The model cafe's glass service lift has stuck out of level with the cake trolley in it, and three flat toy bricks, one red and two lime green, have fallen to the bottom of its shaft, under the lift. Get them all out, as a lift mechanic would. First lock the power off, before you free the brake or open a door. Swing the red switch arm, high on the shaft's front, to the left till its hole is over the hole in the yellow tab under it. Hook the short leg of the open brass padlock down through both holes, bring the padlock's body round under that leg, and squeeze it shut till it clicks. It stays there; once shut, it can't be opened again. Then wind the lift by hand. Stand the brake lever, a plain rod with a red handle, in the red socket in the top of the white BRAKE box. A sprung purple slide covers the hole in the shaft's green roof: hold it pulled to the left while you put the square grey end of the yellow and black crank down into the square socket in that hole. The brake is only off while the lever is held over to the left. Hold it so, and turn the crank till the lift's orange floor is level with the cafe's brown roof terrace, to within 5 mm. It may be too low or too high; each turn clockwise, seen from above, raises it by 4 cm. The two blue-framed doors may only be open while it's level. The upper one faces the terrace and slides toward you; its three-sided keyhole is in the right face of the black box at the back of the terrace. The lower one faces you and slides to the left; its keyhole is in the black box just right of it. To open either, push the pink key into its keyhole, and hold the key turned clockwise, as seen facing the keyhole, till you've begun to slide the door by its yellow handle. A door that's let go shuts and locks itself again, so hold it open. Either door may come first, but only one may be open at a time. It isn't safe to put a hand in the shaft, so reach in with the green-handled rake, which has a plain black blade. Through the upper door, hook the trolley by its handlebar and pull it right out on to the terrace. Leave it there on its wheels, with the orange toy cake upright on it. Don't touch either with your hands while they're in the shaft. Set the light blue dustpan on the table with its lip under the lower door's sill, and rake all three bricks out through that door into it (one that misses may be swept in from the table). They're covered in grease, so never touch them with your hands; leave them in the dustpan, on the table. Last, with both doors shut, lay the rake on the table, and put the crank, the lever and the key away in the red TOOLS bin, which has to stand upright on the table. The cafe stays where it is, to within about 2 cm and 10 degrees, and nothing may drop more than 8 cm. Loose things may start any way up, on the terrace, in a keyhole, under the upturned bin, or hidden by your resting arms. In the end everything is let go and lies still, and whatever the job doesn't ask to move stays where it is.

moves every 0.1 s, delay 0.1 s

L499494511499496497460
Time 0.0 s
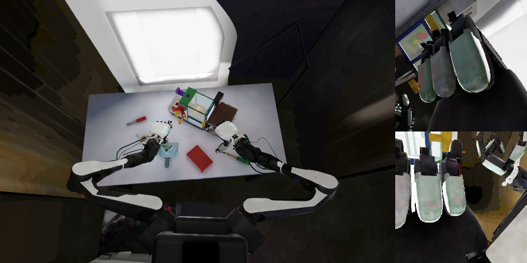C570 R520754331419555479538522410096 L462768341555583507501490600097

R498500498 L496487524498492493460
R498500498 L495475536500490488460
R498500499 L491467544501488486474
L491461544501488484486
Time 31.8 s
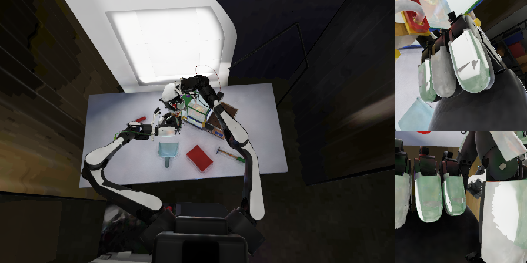C570 R471737366483564425592483464000 L470754366531557576592500462041

R496490499 L500507499
R497490500 L499507499
R497490500501500501500 L499507499
R497489500 L500507499
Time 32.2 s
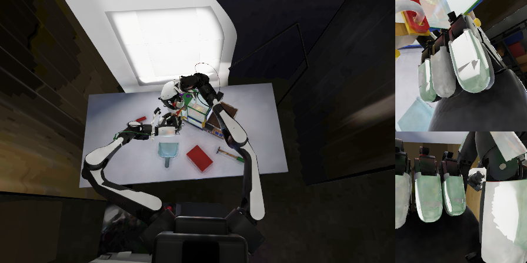C570 R470734366483565426592483464000 L470754366531557576592500462041

R498489500 L500507499
R499491500 L499507499
R499494500 L499507499
R499497500 L500507499
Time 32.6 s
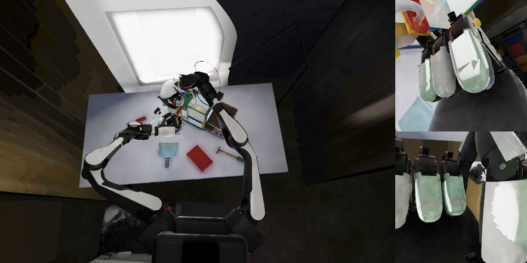C570 R469731366482565426592484464000 L470754366531557576592500462041

R499498500 L499507499
L499507499
L500507499
L500507499
L499507499
L499507499
L500507499
L500507499
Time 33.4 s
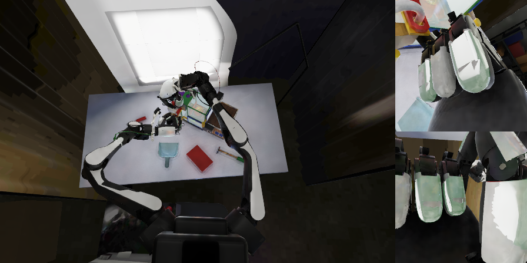C570 R469731366482565426592485464000 L470754366531557576592500462041

L500507499
L499507499
L499507499
L500506499
L500507499
R504494501500502500500 L499509499
R509488501499503499500 L500511499
R519494500500504497540 L500513499
R527502501501507496540 L499513499
R533509498501507497534 L499511499498500502526
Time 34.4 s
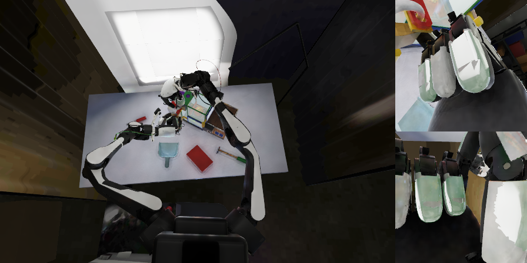C570 R472728365481565426590481460012 L470756366531557576592500462041

R537512497502508498521 L499508499498500502526
R538512494502508499513 L500508498499500502521
R537512490503507500509 L500508498499500502513
R536512485503507501507 L500508497498500502509
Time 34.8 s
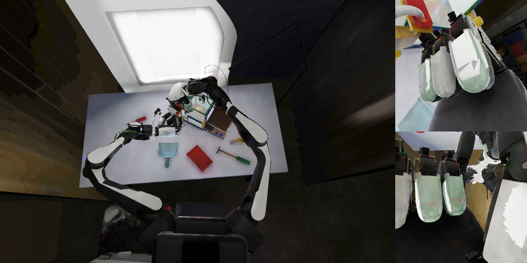C570 R481731361476567430585479451033 L470756366532556576592500462052

R535513482503507502506 L499508497498500502507
R535515479503508503505 L495506489498500502506
R536516477503508504505 L491504481498500502505
R536517474503508504505 L487503476497500503505
